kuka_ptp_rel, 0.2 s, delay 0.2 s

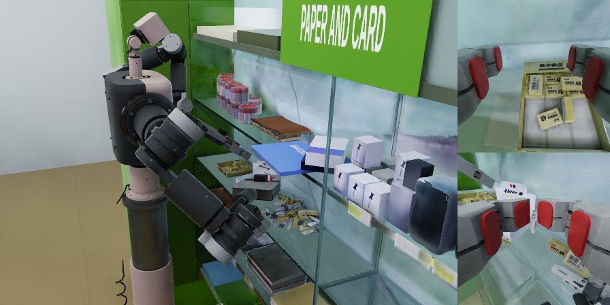R joints 134 -61 -4 80 -88 -24 -40, 492 -3 86, 66 73 -19, 75 -66 5, 12. L joints 159 -106 56 109 -44 -69 32, 529 346 79, 82 8 -57, 1 -99 -11, 106. Camera -225 -1331 744, 35 87 -34, 93 -38 0

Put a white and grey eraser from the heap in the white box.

R: PTP_REL {A1 5.06, A2 -3.85, A3 -1.68, A4 -2.58, A5 2.83, A6 5.71, A7 1.21}
R: GRIP(11.4)
L: GRIP(105.4)
